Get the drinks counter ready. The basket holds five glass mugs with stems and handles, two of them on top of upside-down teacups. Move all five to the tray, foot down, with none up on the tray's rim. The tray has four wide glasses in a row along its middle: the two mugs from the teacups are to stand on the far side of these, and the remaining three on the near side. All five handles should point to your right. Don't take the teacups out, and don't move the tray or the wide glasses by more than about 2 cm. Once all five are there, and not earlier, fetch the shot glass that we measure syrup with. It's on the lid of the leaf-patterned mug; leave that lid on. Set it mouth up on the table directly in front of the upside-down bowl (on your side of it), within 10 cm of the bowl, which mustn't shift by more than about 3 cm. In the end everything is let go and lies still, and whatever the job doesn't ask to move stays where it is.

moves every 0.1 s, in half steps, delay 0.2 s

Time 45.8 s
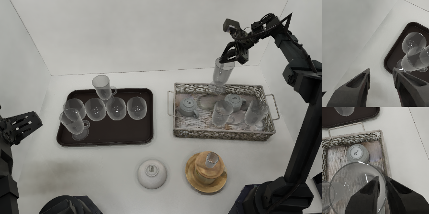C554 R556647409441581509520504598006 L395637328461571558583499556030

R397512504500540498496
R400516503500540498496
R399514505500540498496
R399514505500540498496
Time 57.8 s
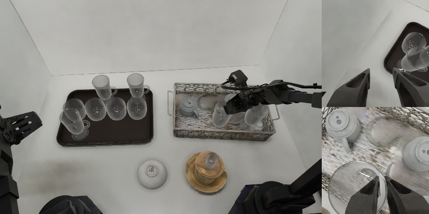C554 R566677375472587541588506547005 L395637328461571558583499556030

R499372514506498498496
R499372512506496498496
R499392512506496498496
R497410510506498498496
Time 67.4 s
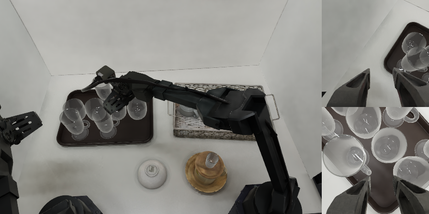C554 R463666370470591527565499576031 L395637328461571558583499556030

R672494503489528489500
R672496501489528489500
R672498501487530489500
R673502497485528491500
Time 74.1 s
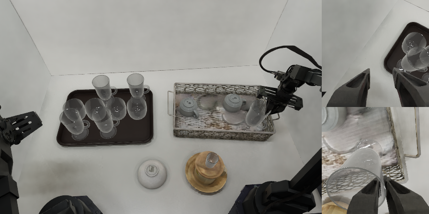C554 R603673366492600497594507466003 L395637328461571558583499556030

R501388512506500498498
R501406510506500498498
R501440510506498498498
R501462510506498498498
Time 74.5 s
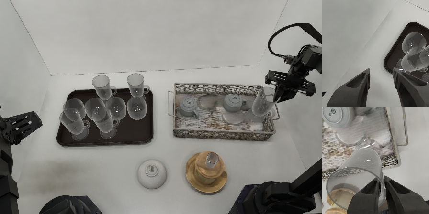C554 R603656367492600497594506466003 L395637328461571558583499556030

R501474510508500499498
R501478510508500499498
R501478510508500499498
R499480510506498498498
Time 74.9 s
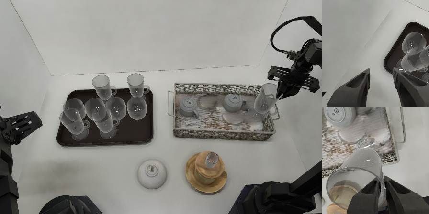C554 R603652367492600497594506466003 L395637328461571558583499556030

R499486510
R500490506
R498494504
hold
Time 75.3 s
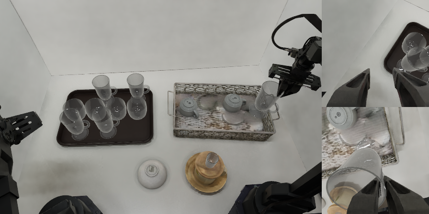C554 R603650368493600499594507466003 L395637328461571558583499556030

hold
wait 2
R490500499
R480500501500496500498
R442502502500484500498
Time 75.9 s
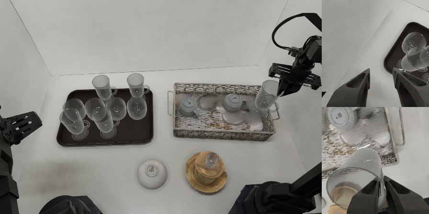C554 R603649368493600500594507466003 L395637328461571558583499556030

R408504499500476500498
R368508496498466502498
R350510495498462502498
R342512492496460500498
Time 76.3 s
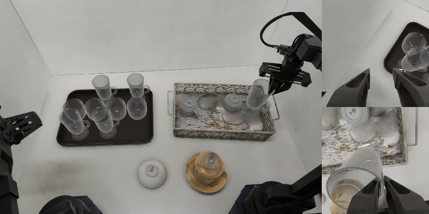C554 R592648369493600500597507477003 L395637328461571558583499556030

R342512492496460500498
R342514492496460500498
R342516496496460500498
R342514500496460498498
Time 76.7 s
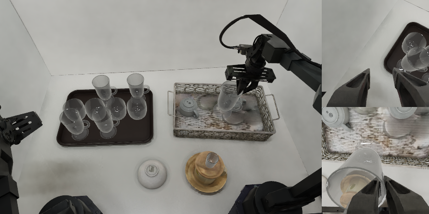C554 R564648369493600498600507502003 L395637328461571558583499556030

R340514500496458498498
R340516500496458498498
R340514500498460498498
R338514500498460498498
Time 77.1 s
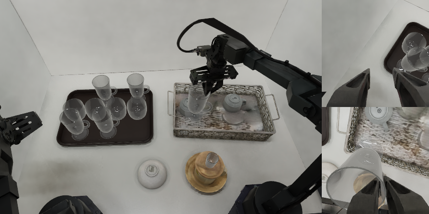C554 R536649369493600496596507528003 L395637328461571558583499556030

R336512500498460498498
R338512500498460498498
R338512500498458498498
R352514501498462498498
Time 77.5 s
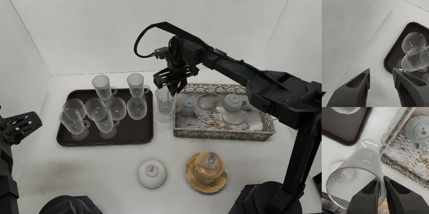C554 R506650369495600494586507551003 L395637328461571558583499556030

R366516498498466498498
R412530499500478498498
R448542500500486500498
R479560506
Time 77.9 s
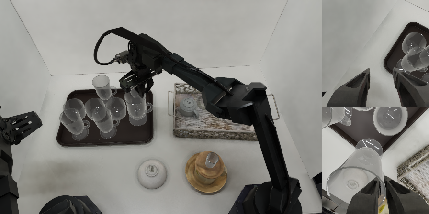C554 R481652368497600492572508569003 L395637328461571558583499556030

R495570510
R503582510
R507592513
R509588511
